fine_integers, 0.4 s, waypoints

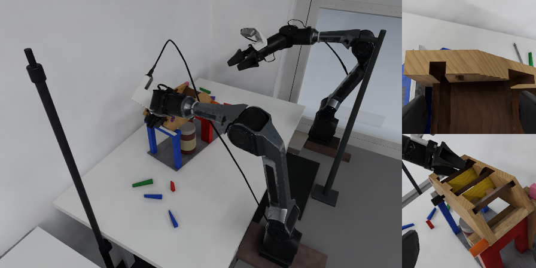R 337 -117 319, 58 74 -34, 69 -67 -28, 88. L 498 146 220, 51 -59 -63, -11 -77 63, 69. Camera -27 787 775, 38 -68 -63, -87 -49 0
33749,-11728,31902,-20482,-6367,-12413,8770,49786,14610,21998,23470,1097,6959,6946

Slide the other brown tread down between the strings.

33741,-11734,31878,-20492,-6345,-12368,8800,48840,15613,25556,23392,917,7156,6879
